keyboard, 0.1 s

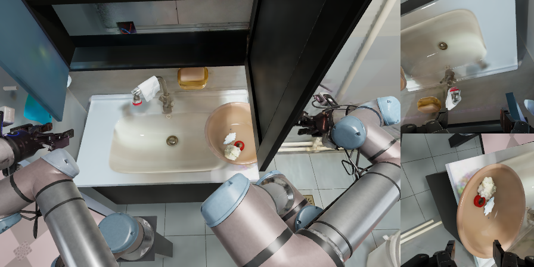R 337 781 448, -47 82 32, -80 -55 24, 54. L -432 617 358, 25 65 72, -94 0 33, 72. Camera 1008, -2 88 48, 100 2 0

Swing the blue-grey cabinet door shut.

L> a5 w3 i1
